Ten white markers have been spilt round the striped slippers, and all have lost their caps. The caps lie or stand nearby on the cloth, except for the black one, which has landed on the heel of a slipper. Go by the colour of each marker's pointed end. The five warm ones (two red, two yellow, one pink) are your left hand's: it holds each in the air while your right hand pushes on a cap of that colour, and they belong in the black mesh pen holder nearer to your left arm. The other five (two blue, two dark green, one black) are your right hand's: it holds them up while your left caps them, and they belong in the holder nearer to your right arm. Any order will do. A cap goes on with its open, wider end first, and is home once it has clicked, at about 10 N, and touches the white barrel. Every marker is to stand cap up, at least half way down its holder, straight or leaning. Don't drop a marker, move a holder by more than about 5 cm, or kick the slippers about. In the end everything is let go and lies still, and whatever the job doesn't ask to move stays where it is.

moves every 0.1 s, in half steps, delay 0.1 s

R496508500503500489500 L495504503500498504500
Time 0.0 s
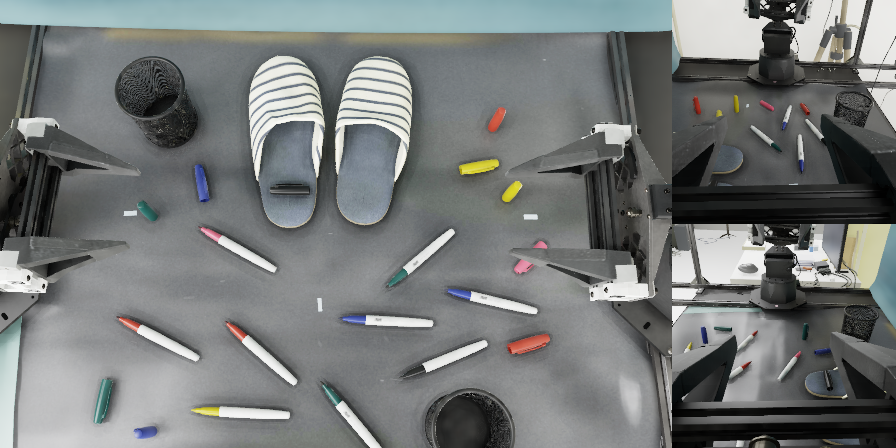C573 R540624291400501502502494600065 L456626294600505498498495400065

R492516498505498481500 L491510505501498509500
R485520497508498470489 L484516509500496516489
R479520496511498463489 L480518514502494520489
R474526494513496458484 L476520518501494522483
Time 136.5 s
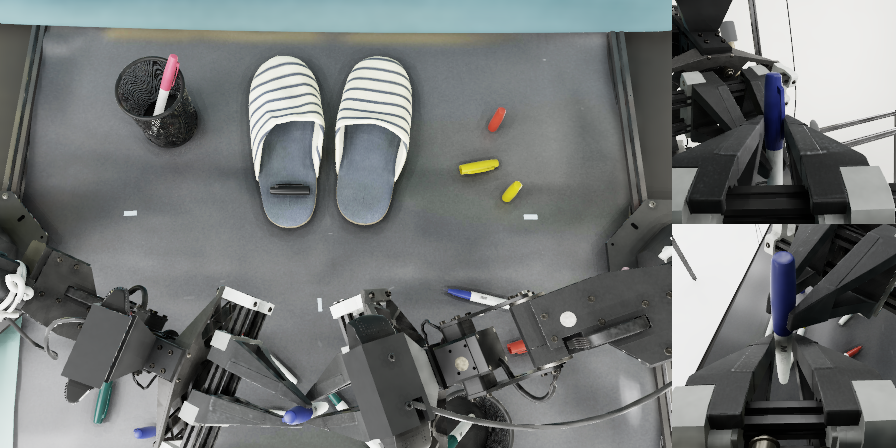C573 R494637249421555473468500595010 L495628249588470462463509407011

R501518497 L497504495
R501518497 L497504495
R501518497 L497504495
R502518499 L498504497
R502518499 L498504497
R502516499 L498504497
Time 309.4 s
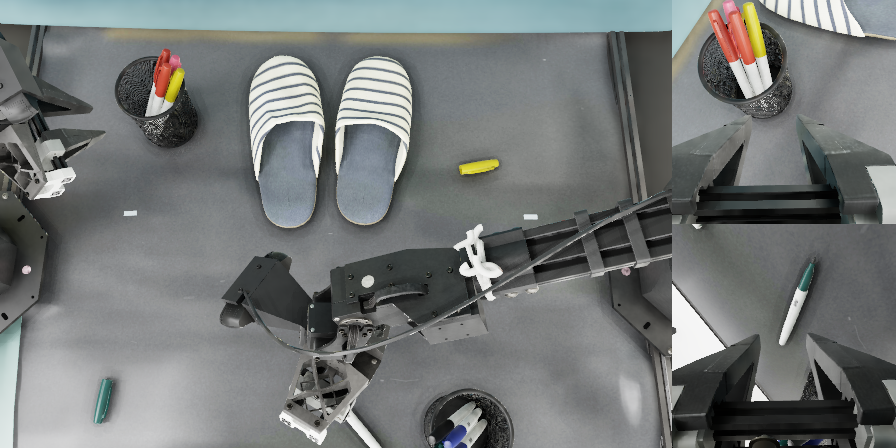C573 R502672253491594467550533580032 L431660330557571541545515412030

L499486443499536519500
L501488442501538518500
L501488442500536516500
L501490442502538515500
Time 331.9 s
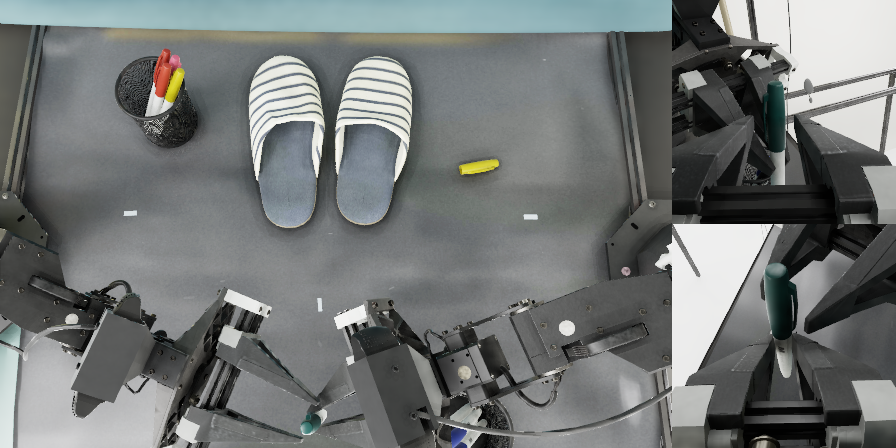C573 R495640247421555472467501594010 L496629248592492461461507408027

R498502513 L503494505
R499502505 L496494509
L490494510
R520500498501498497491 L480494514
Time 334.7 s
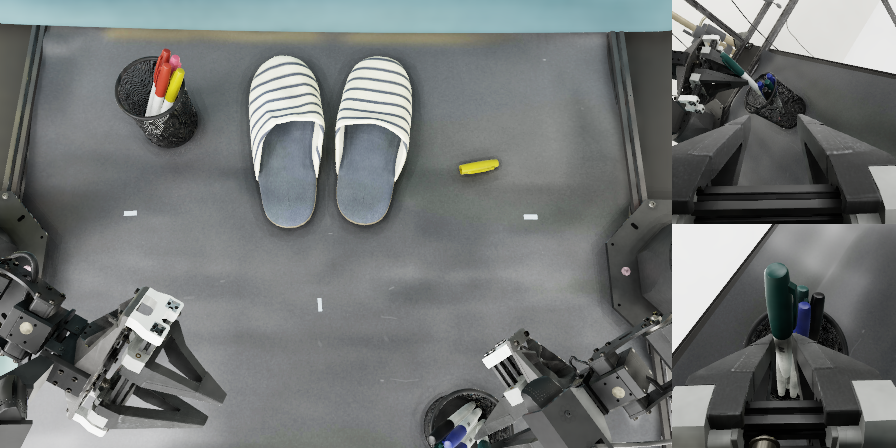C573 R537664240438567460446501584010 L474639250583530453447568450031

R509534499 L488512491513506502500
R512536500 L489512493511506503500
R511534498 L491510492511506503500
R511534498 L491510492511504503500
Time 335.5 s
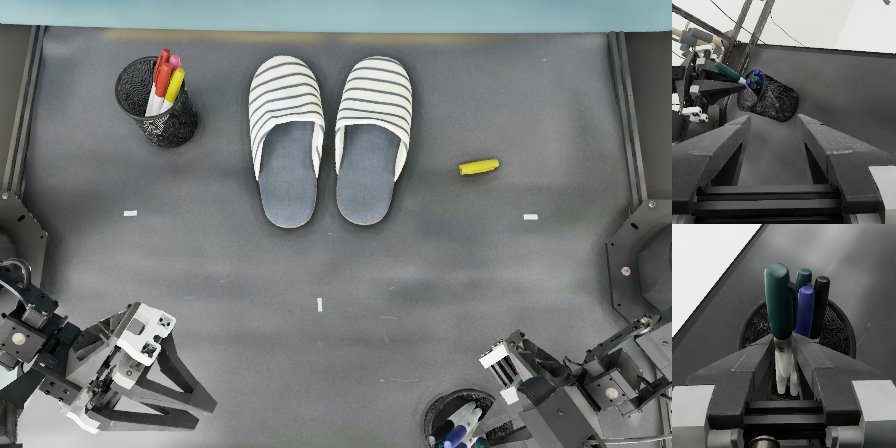C573 R538668240438567460446500584010 L471641248581536453444573460031

R509518499
R509516499
R508512498
R503508498
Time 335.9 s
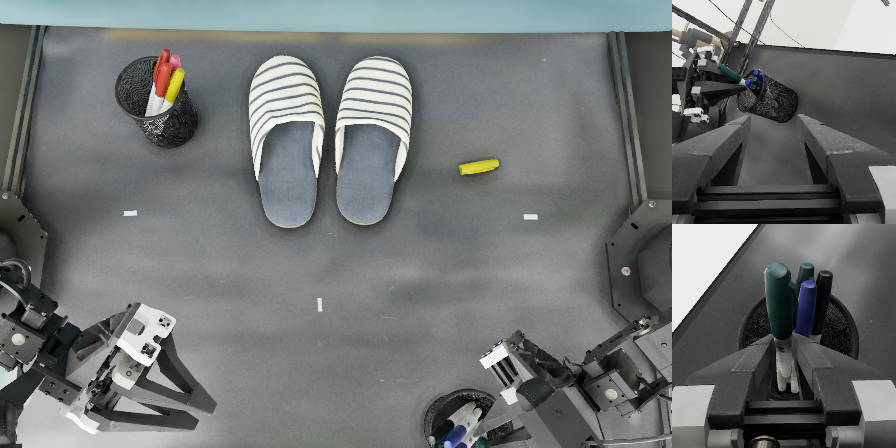C573 R539670240439568460445500584010 L471641248581536453444573460031

R502506499
hold
hold
hold
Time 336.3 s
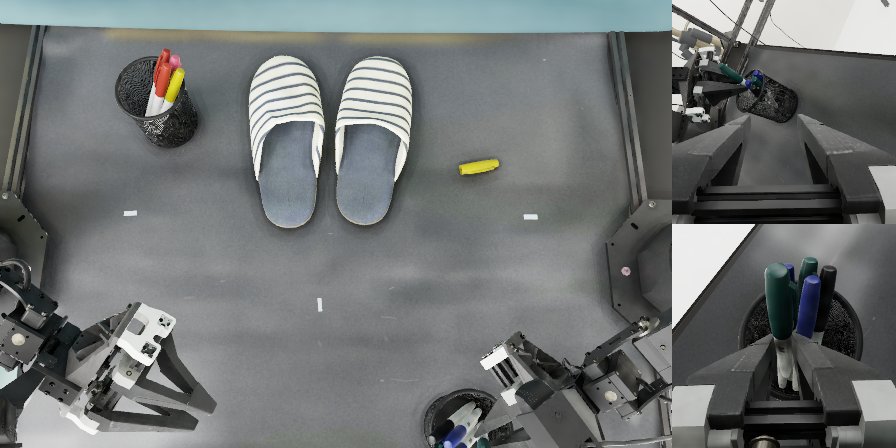C573 R539670240440569460445500584010 L471641248581536453444572459031

R500498500500500500514
R500498500500500500512
R500500500500500500509
hold
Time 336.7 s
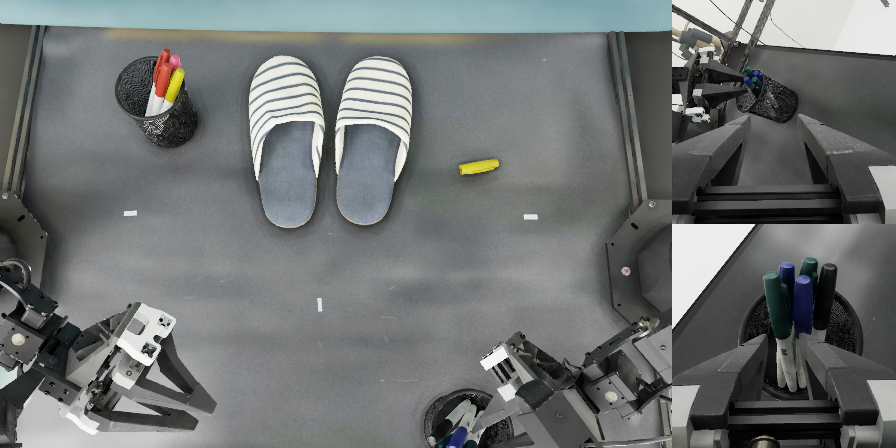C573 R539670240440569460445500584021 L471641248581536453444572459031

hold
hold
R504494502 L496504498505500501500
R508488507 L495506496510502501500
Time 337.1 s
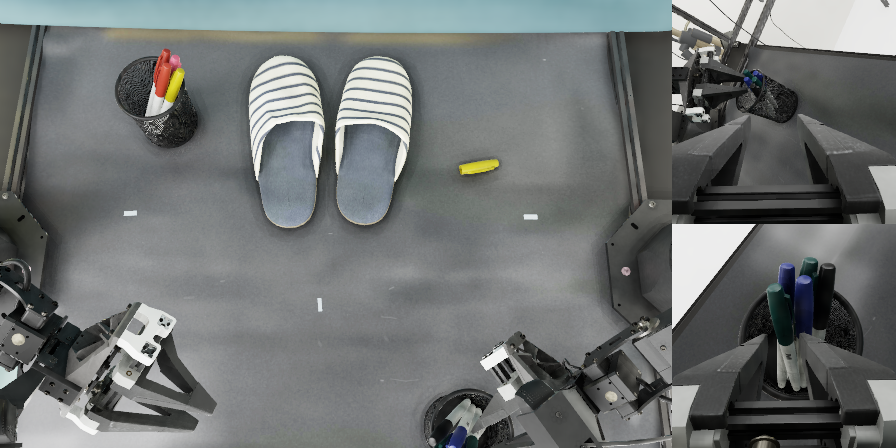C573 R539670240440569460445500584021 L471641248581536453444572460031

R515476510 L492508493514506501500
R518468511499502503500 L491508492518508499500
R521464513495508496500 L491508492522510499500
R523462517494514490500 L490508490522510499500
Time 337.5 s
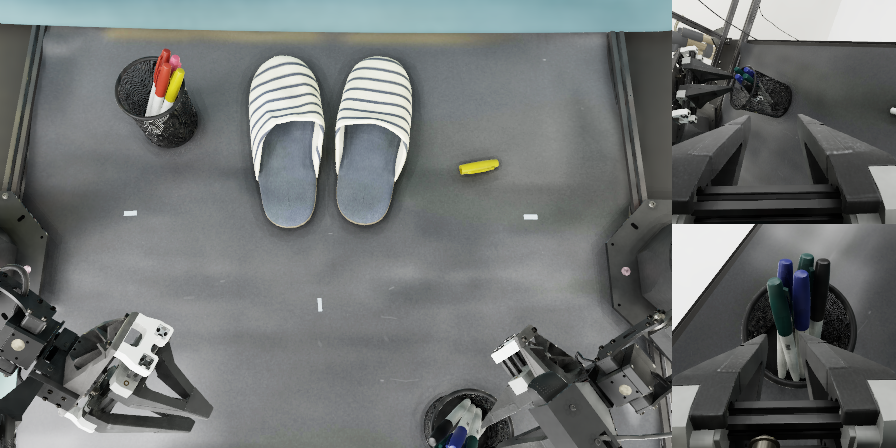C573 R542667242440569461446501584021 L470644247579541454442575468031

R524462521490524483505 L488508491522510499500
R521456520485530478505 L487508489520512498500
R516456523485534478507 L487508489520510498500
R514460529485536478500 L489508488521512497500
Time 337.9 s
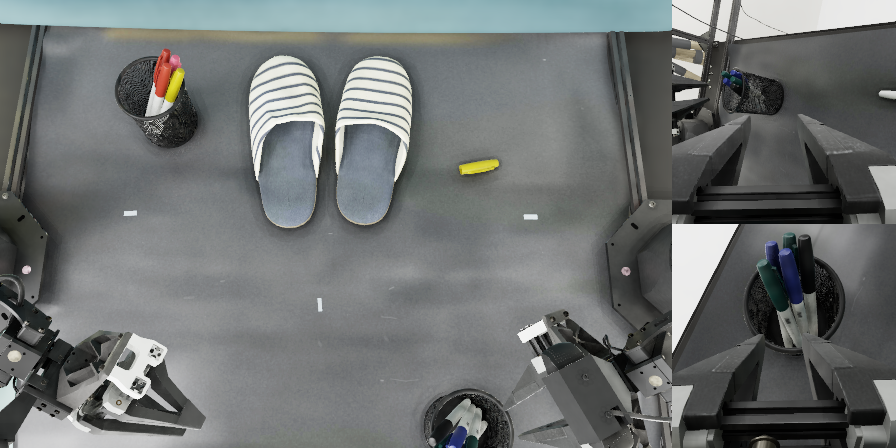C573 R547662246444575466463514592027 L467647246575548455440578483031

R509468536486538480505 L489508488522512499500
R505470541486538483500 L490510490522510499500
R501478546488540484500 L488512491522510499500
R499480547488542486500 L488514491522510499500
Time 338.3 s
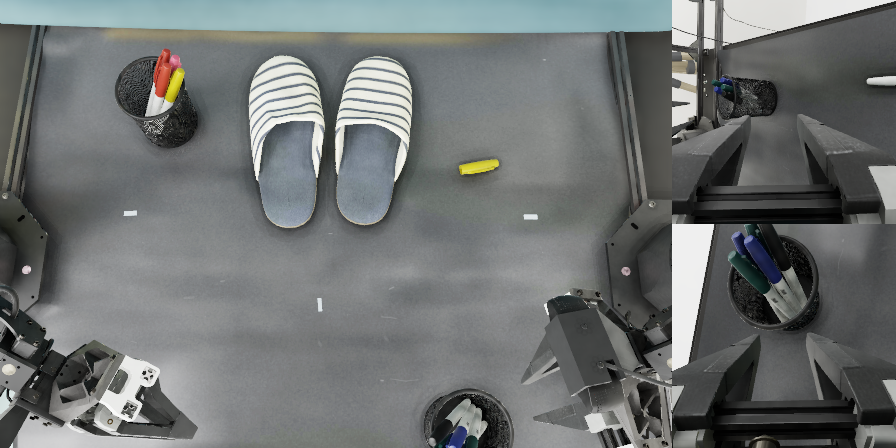C573 R550659252446580472485524596032 L465649244573553456440580496031

R500486548488542486500 L490512490521512497500
R499488549488542486500 L490514490524512498500
R497490550489544485500 L491512492524512498500
R496490549488544486500 L491512492522512499500
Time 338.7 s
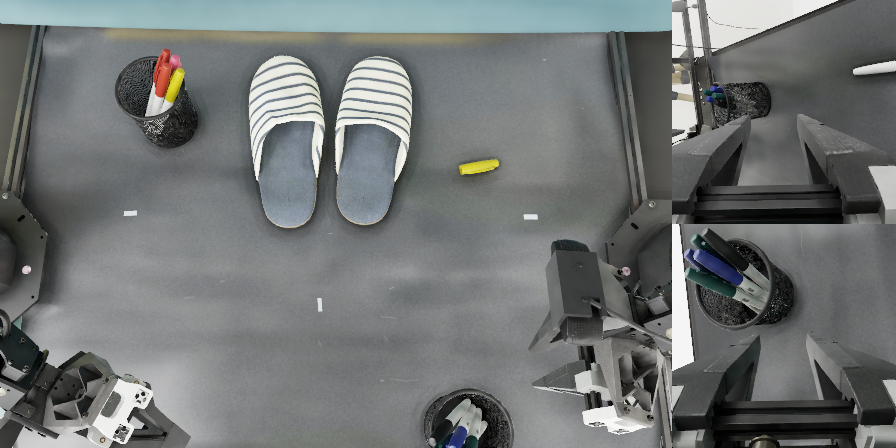C573 R552658260449583479512531594032 L463651243570558458440580510031

R498492548489542488500 L489512493522514499500
R497494550490544490500 L489514493522514499500
R496494549490544490500 L490514490521512500500
R494494550490544490500 L490514490522512499500
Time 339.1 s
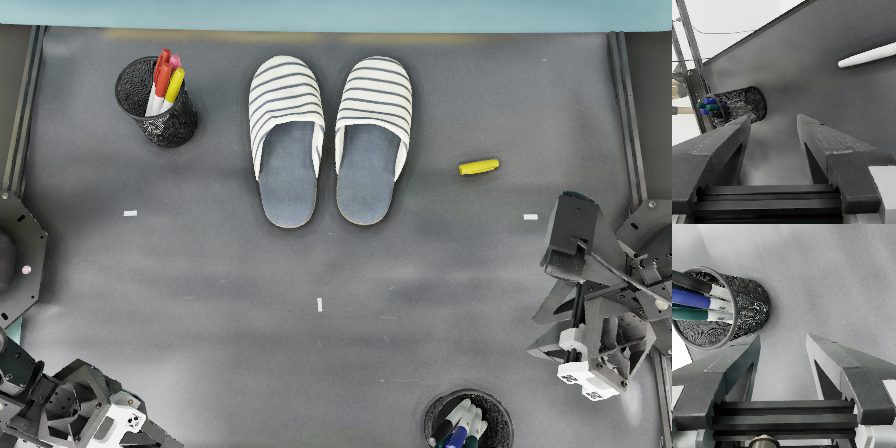C573 R553659268452587487540535585032 L461654241567563461442577525031

R495496551490544490500 L491514492522514499500
R495498551490544490500 L491514492522516499500
R497500550490544490500 L492514493522514499500
R497502550491546492500 L491514492521514500500
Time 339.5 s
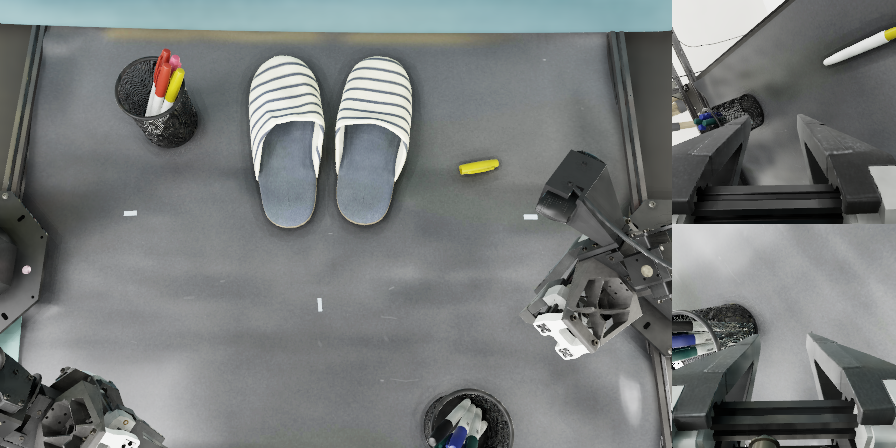C573 R554660277455589493563537568032 L459657240564568464445574539031

R494502550491546492500 L491514492522516499500
R494504550492544491500 L492514493522514499500
R495504551491546492500 L490516494523514500500
R495504551491546492500 L491514492523516500500
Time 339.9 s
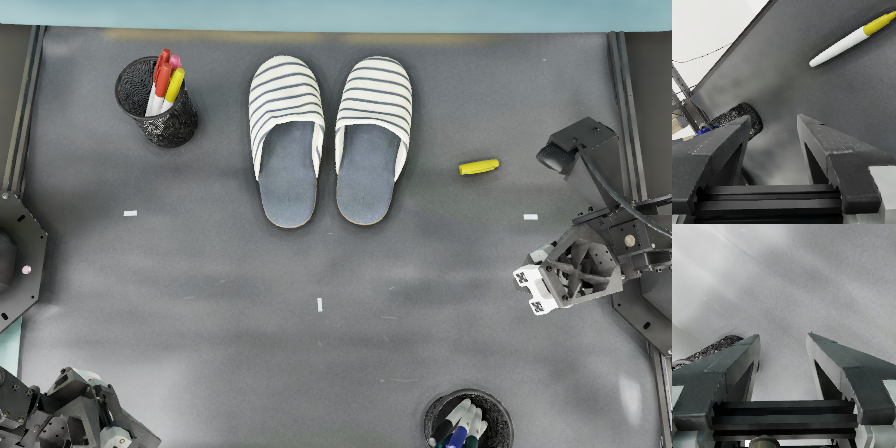C573 R554661284460592500581536546032 L457660238561572467448568553031

R495504551491546492500 L492516493522516499500
R494504550491546492500 L492516493521516500500
R497506550491546492500 L492514493521516500500
R495508551492546493500 L492514493521516500500
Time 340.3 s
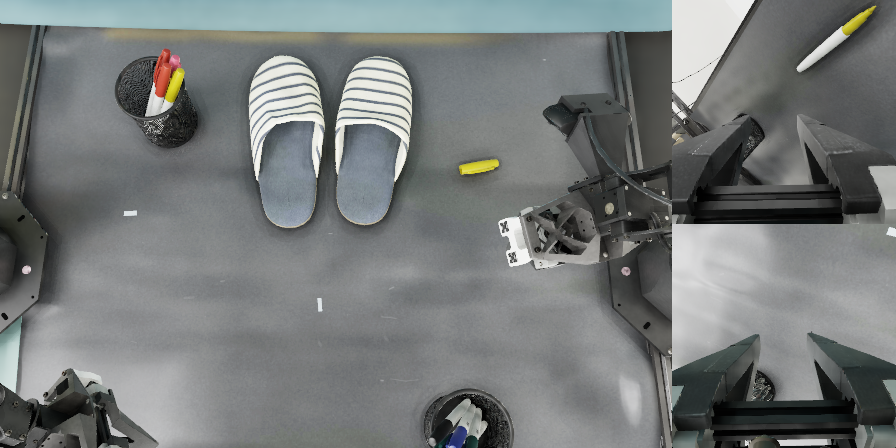C573 R554663292465594504593533518032 L455664237558576471454560565031

R495508551492546493500 L492516493523516500500
R495508551492544493500 L492516493523516500500
R496508549490544494500 L493516495522516499500
R497510550490546494500 L494516497521518500500
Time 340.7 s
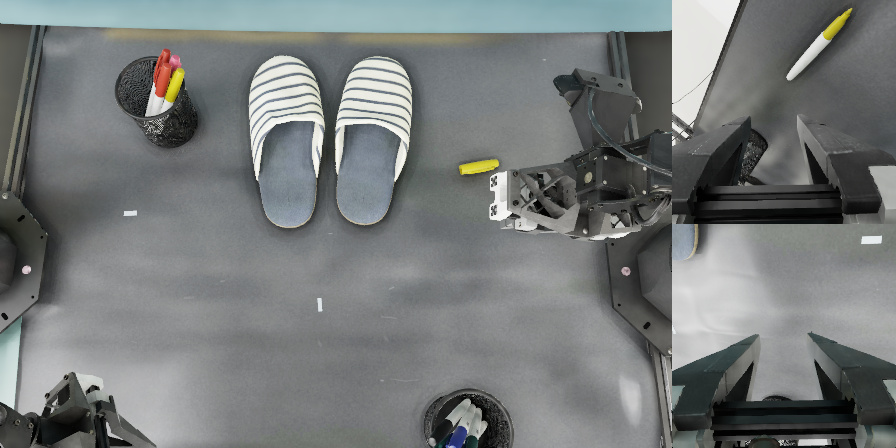C573 R554666300471595508595529490032 L453667236555580476460551576031

R497510550492546493500 L494516497522518501500
R497510550492546493500 L495516496522516501500
R497512550492544493500 L495518496522516501500
R497514550491546492500 L494518497522518501500
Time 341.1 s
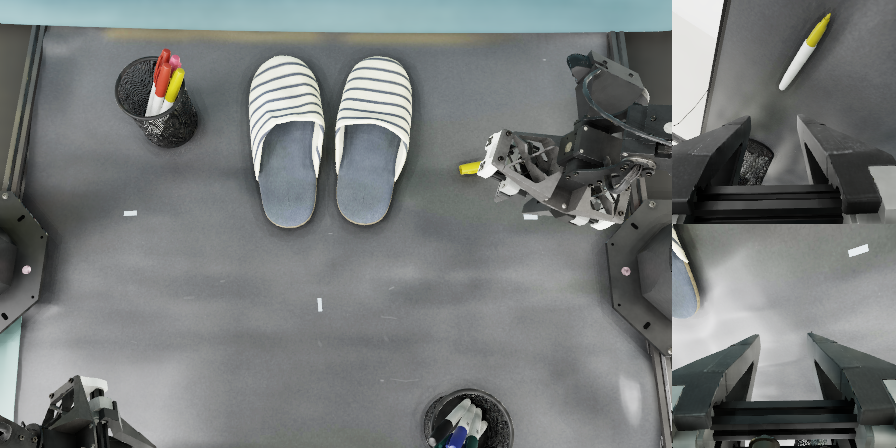C573 R554669308478597509588523459032 L452671235551584481468539586031

R497514550489546493500 L494516497522518501500
R498514548490546494500 L494516497522518501500
R499514549492546493500 L496518498522518501500
R498516548492544493500 L497518499522518501500
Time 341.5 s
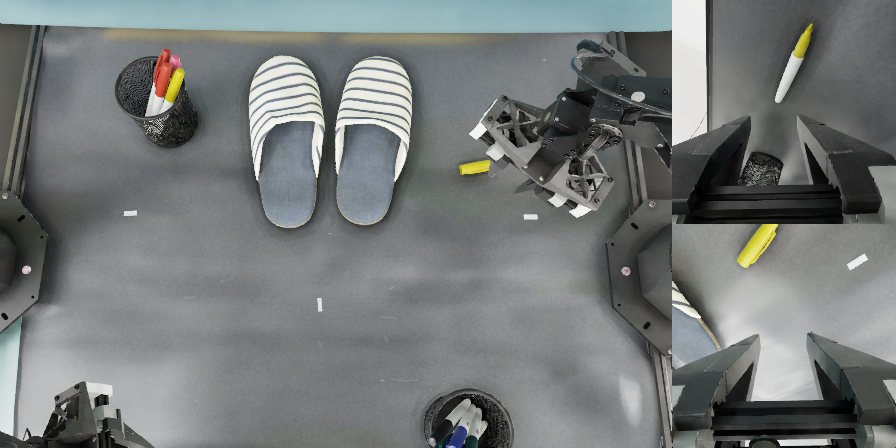C573 R554672315484598508576517437032 L451674234549586485476530592031

R498518548492544493500 L497518499522516501500
R499520547492544493500 L497516499522516501500
R500522544492544493500 L500516500522518501500
R498522540493542492500 L499516503520516502500
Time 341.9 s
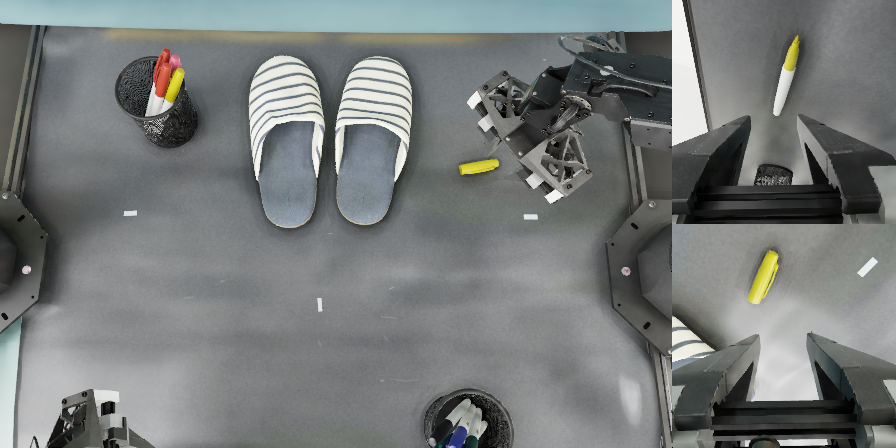C573 R554676322491599506556510418032 L451678233546588491484518597031

R497514532495530496500 L501510502514512501500
R498512524495524496500 L501506502513510499500
R499512522495524496500 L499506503514510501500
R499512519497524495500 L499506503514512501500
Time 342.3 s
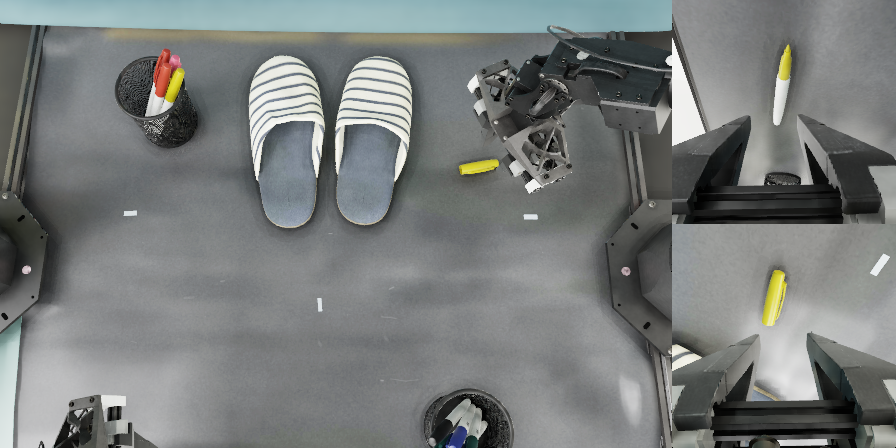C573 R554680326496600503539504408032 L450681233544590496491509599031

R500510516497522495500 L502504503512510500500
R501510513497520495500 L502504503510510501500
R501510513497520495500 L502502503510508501500
R503510512497520495500 L502504503512508500500
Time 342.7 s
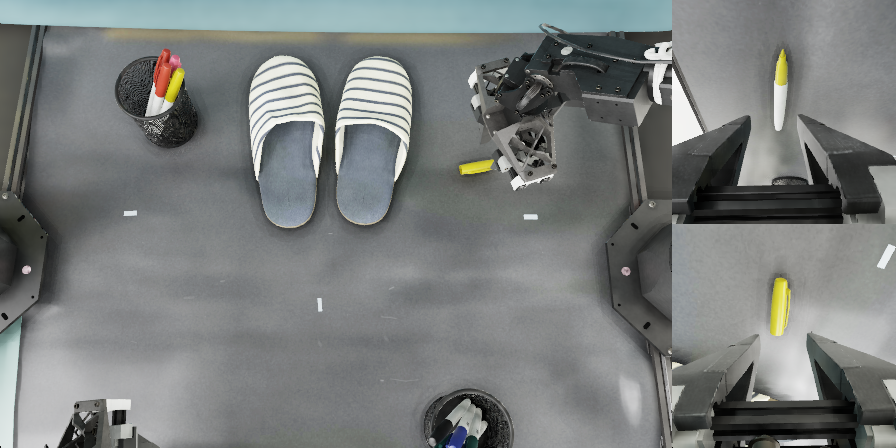C573 R553682327498600501528502404032 L451682233543590498495505600031

R502506511498512497500 L502500503509506499500
R501500509499506498500 L499498503506506499500
R500496507 L499496503
R501496506 L501496502
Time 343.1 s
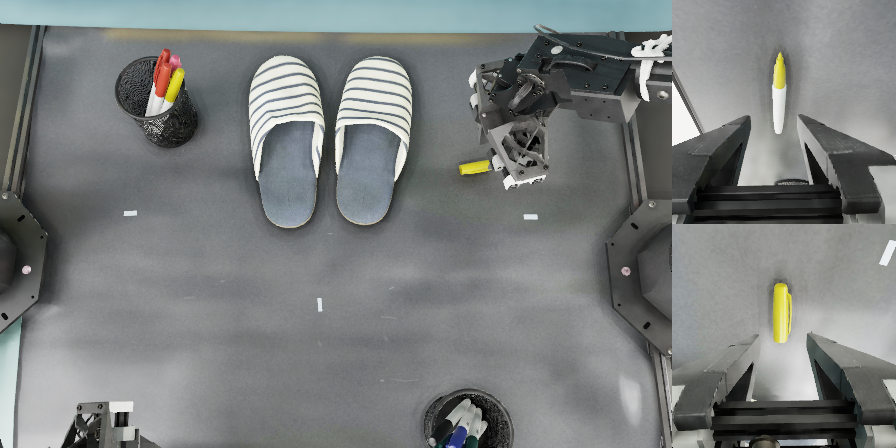C573 R553684328500600500522500403032 L451683233543590500496502600031

R502494508 L502496503
R501494506 L500496504
R501496506 L501496502
L499496503
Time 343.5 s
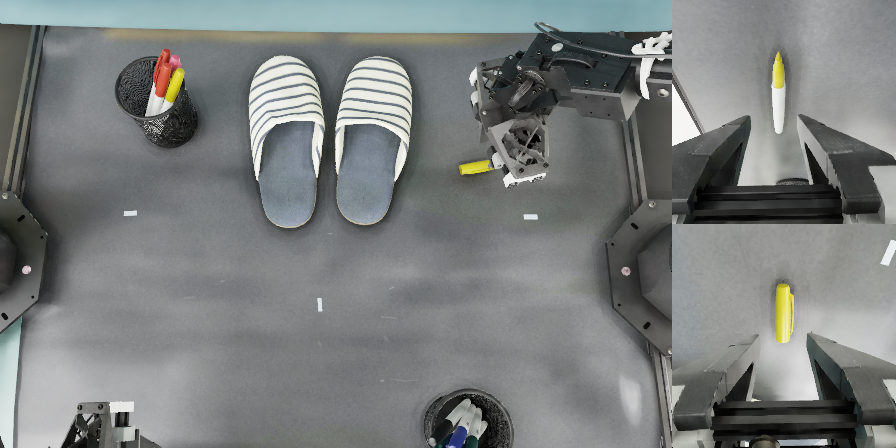C573 R553684328500600500522500402032 L451683233543590500498501600031

L501496502
hold
hold
hold
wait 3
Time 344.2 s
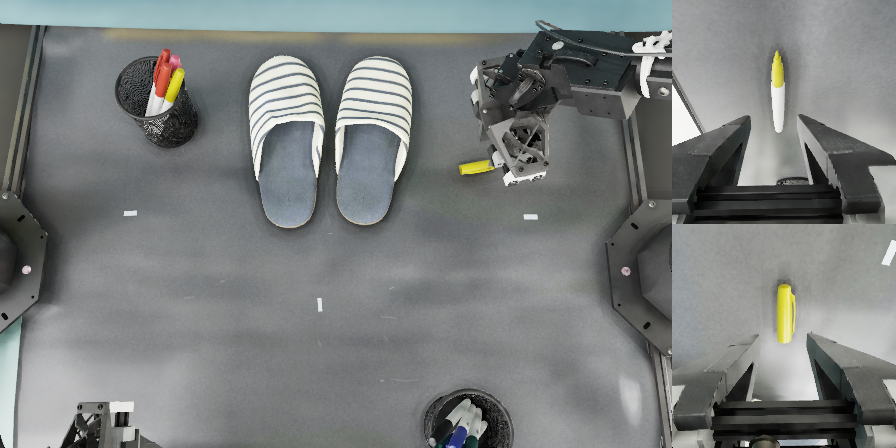C573 R553684329500600500521500402032 L451682233543590500498500600031

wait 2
R499520498 L512520505
R497536495 L520536507
R499538494 L518540508
R504538491 L518542511
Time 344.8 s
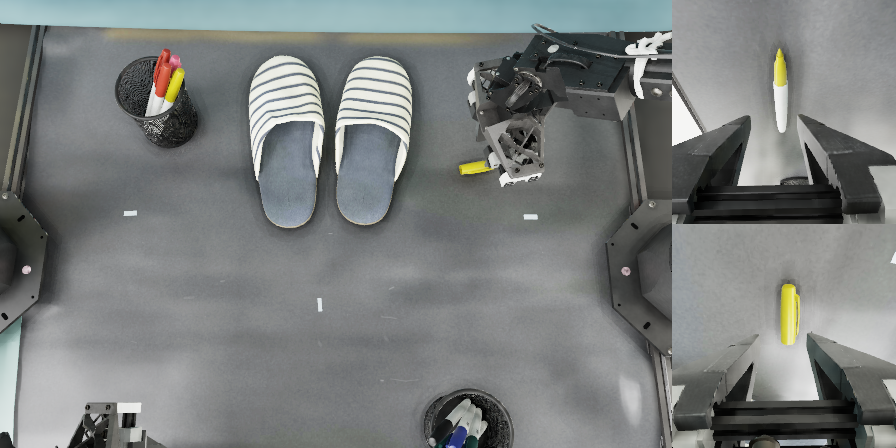C573 R553687329499600501521501402032 L453685233544590499500501600031

R506536490499502498500 L514540508
R506536490 L514538508
R506530490 L513534506
R506526490 L512528505
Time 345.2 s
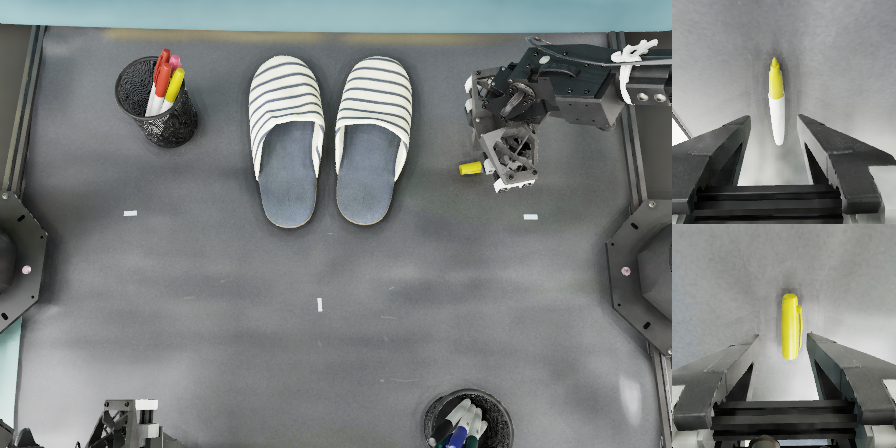C573 R553692329499600501519501402032 L456690234544590500500500600031

R506520490 L508520502
R506520490 L509518499
R504522491 L512520500
R504524491 L513520499
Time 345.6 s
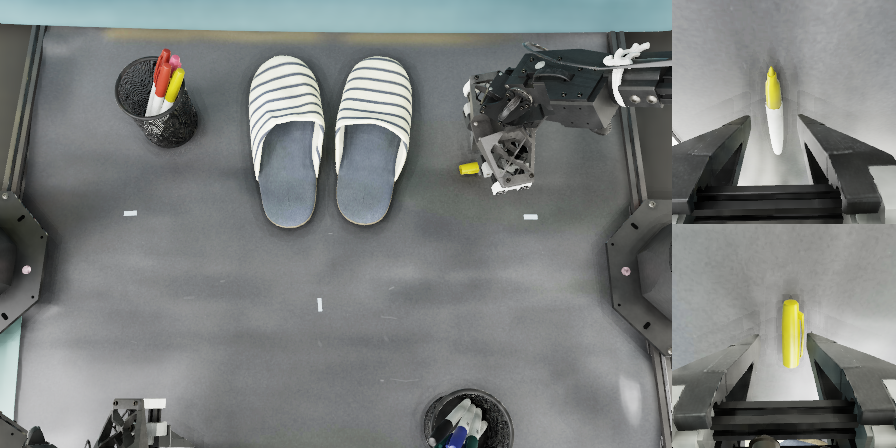C573 R552694329499600501519501402032 L457692234544590500500500600031

R504520491 L512518500
R504514491 L507512500
R506510490 L504508500
R506508490 L503508501
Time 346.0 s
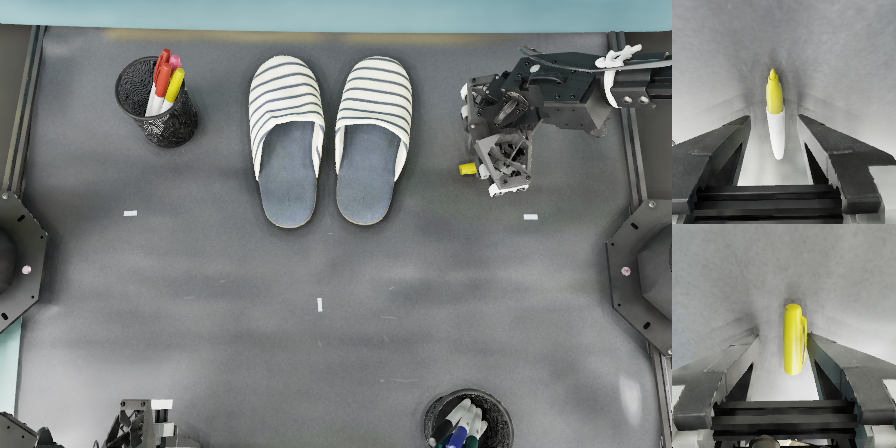C573 R552696330499600501519501402032 L458694234544590500500500600031

R506506490 L503508501
R505504493 L502508503
R503504494 L503504501
L501504502
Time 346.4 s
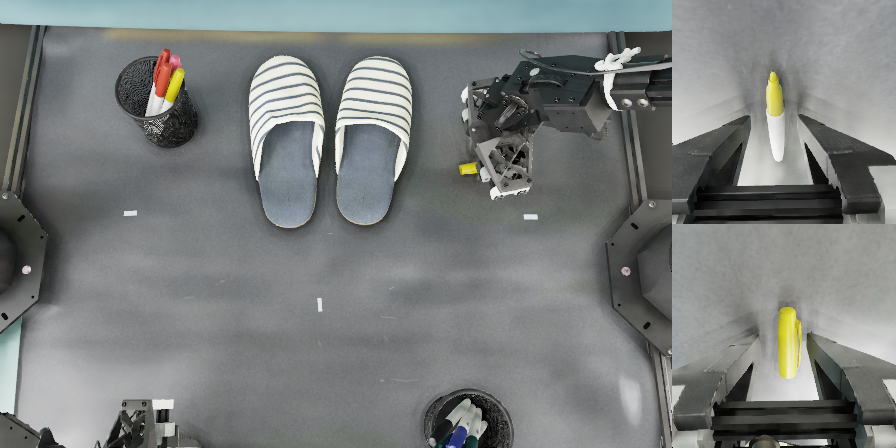C573 R553696329500600500519500402032 L458694234544590501499500600031

hold
hold
hold
hold
R500500500500500500468 L500500500500498500469
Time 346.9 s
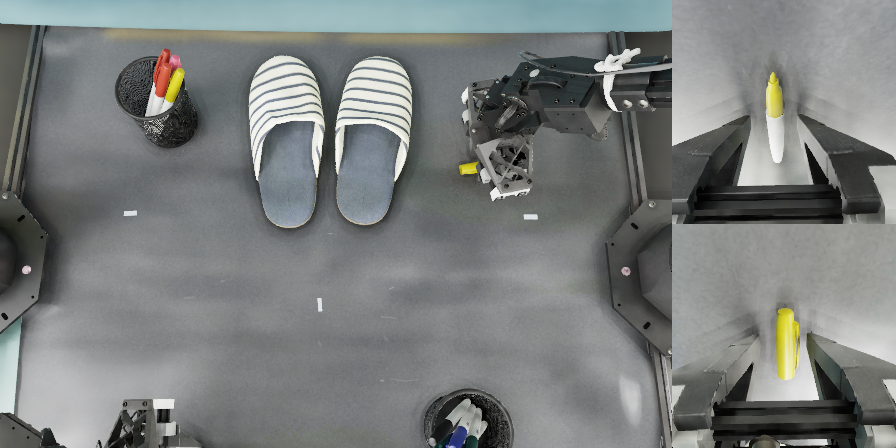C573 R553696328500600500519500402032 L458695234543590500499500600031

R500500500500500500468 L500500500500500500469
R502500499500502500481 L500500500500500500482
R500500500500502500489 L500500500500500500491
R500500500500500500489 L500500500500500500491
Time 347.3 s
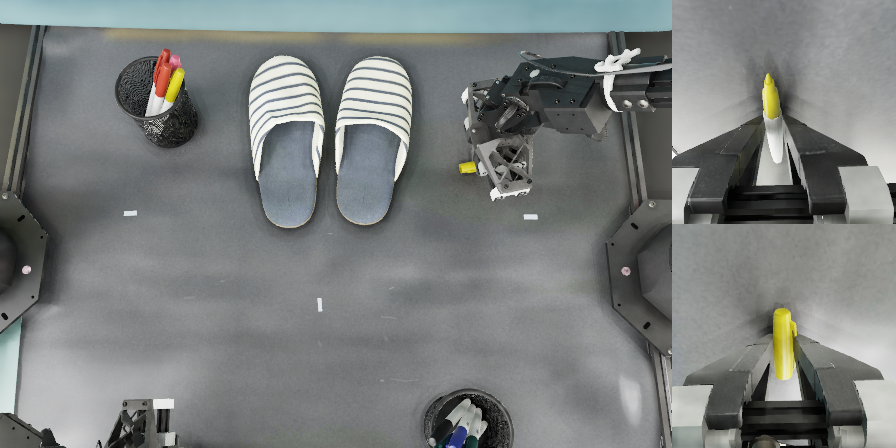C573 R553696328500600501519501402012 L458695234543590500498500600010

R500500500500500500489 L500500500500500500491
R500490500 L500494500
R499482498 L500488500502500499491
R496464498503490505490 L502478499496492498491
R492448498506482510490 L503470498493486495491
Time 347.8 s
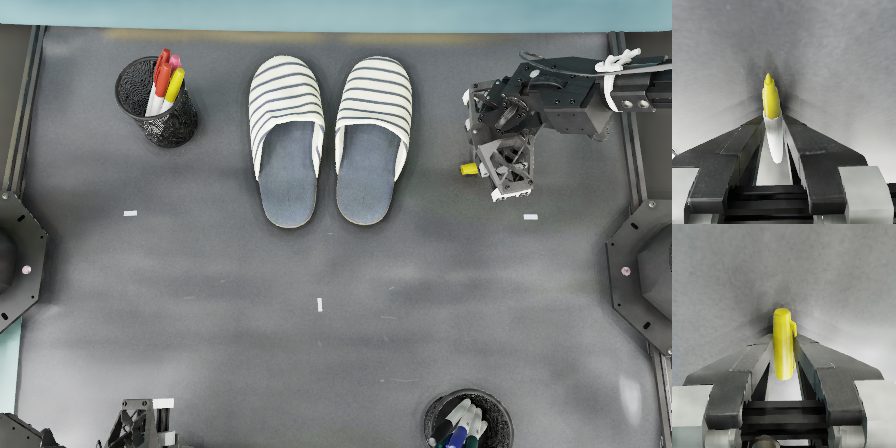C573 R553696328501600500520500402012 L458695234543590501497500600010

R488436495512472516490 L504460495483480494491
R491432492514466520490 L505456497478476494491
R486432487516460521490 L503456498475472493491
R487434485516460521490 L502460503476470495491
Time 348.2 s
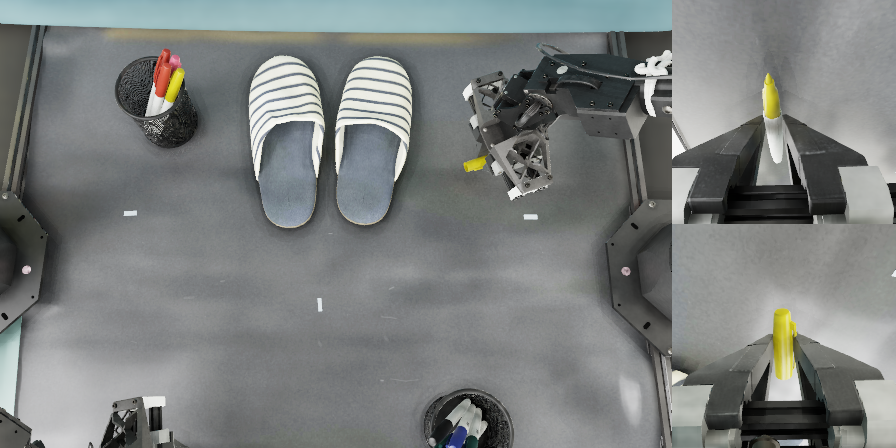C573 R552686326492600505536507407012 L459689234546589499485509598010

R482436480517460518490 L501462506476470495491
R482438480518460520490 L502462508476470495491
R483440478519458517490 L504464511475470496491
R480440477519458517490 L503464510475470496491
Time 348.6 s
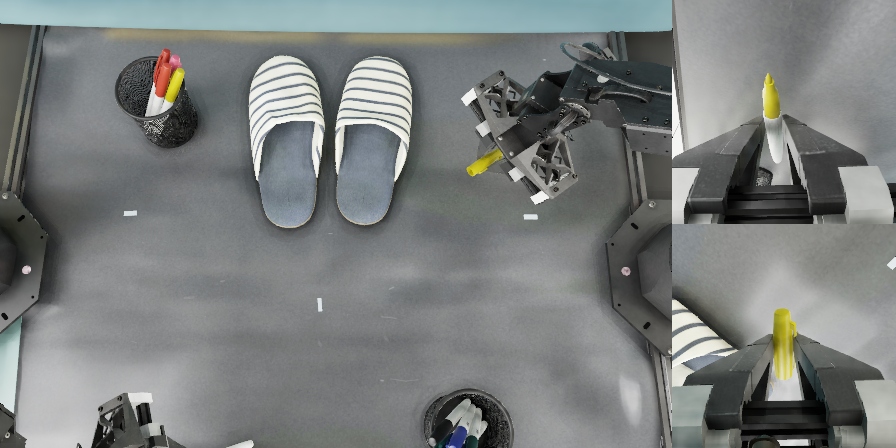C573 R550677322480597511557520420012 L460683234549587495468523592010

R479442475519458517490 L506464510474470499491
R477442472519458517490 L505464509474470499491
R477444472519458517490 L508466509474468499491
R476446470519458517490 L508466509473468497491
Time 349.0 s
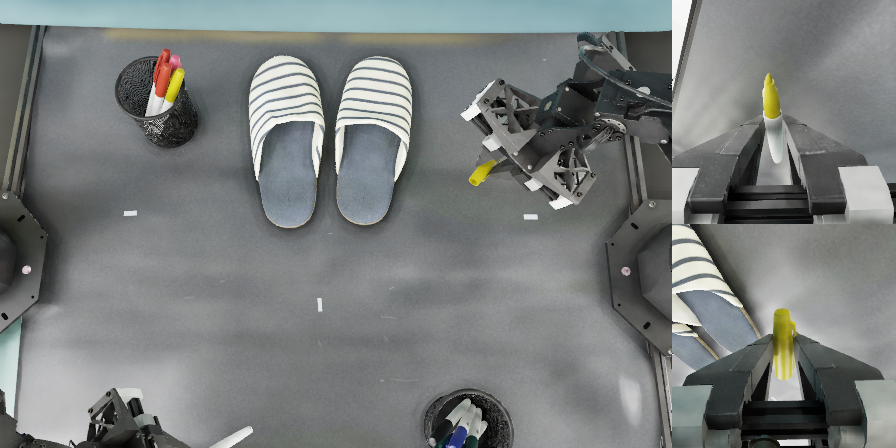C573 R547668317469594514573533440012 L462677235551586491452537580010

R475446468520458519490 L508466509473470497491
R474448467520458519490 L510468513473470497491
R473448465520458519490 L511468512474470499491
R471448466520460519490 L511468512472470500491
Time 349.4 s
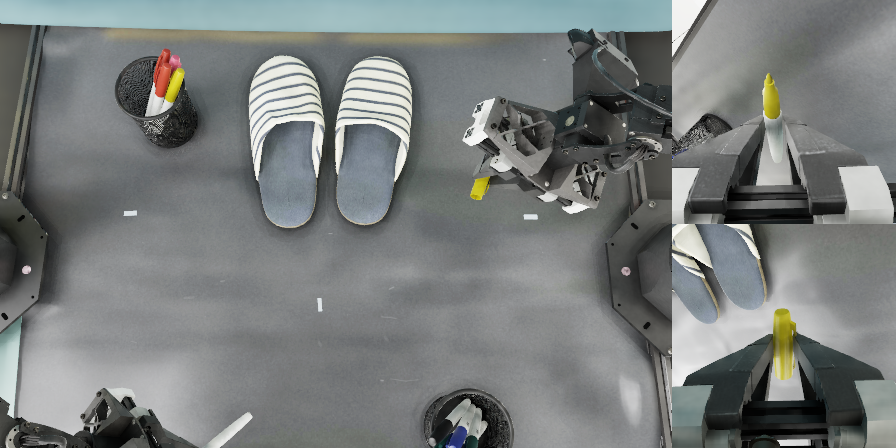C573 R544660311457589514582545465012 L464672237554583488439548563010

R470448464520460519490 L510468510472470500491
R469448462521460520490 L515466510471468498491
R466446462521460520490 L517466509469470499491
R466446462522460522490 L518466508469470499491
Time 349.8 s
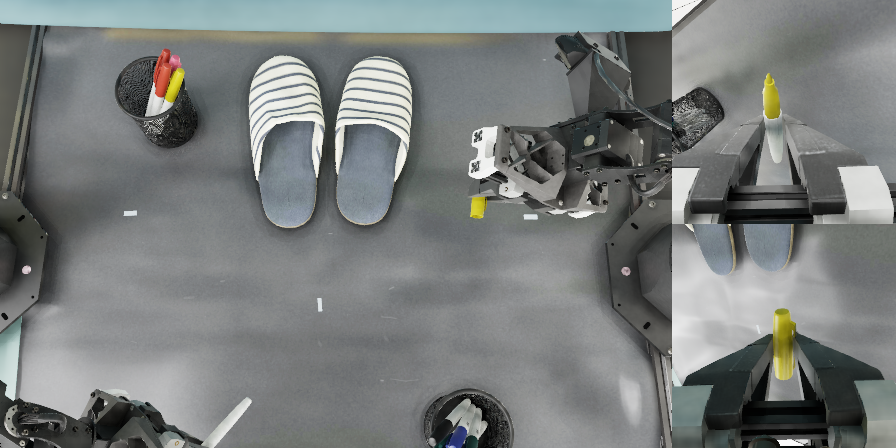C573 R540653303445583511583556495012 L467667239556581485428557540010

R465446463522460522490 L521464509468470497491
R464442461523460524490 L520462507468470497491
R463442459524462525490 L522460506468470497491
R462440458524462525490 L524460505468472497491
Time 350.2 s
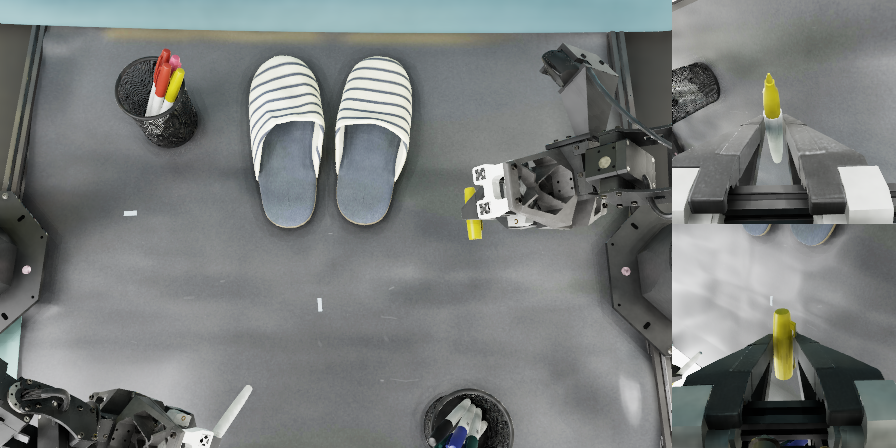C573 R535647296435576506575563521012 L470663242559579483423561516010

R463440459525462527490 L525462504468472497491
R461440460525462527490 L526460506466470497491
R460440459524464530490 L525460504466472497491
R459440457524466530490 L527460503466472497491
